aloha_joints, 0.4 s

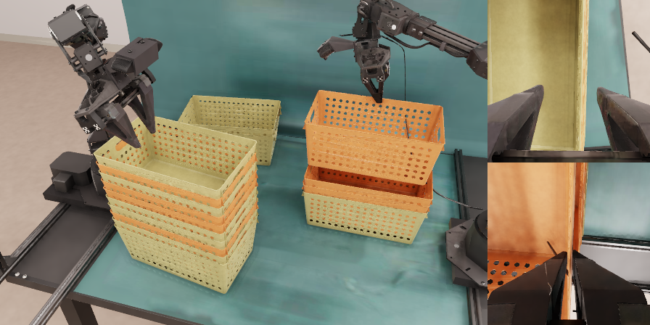R joints -30 8 -17 2 113 -30, 170 -166 295, -14 -22 -97, 99 0 -15, 2. L joints -56 -8 -13 23 97 -41, -228 210 386, 3 -44 -90, -99 13 -10, 38. Camera -789 -166 807, 75 26 -60, 30 -95 -4
[-0.969, -0.142, -0.227, 0.400, 1.698, -0.712, 0.55, -0.523, 0.146, -0.300, 0.032, 1.975, -0.530, 0.02]

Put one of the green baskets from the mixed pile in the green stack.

[-0.969, -0.142, -0.227, 0.400, 1.698, -0.712, 0.55, -0.520, 0.122, -0.085, 0.029, 1.788, -0.546, 0.00]
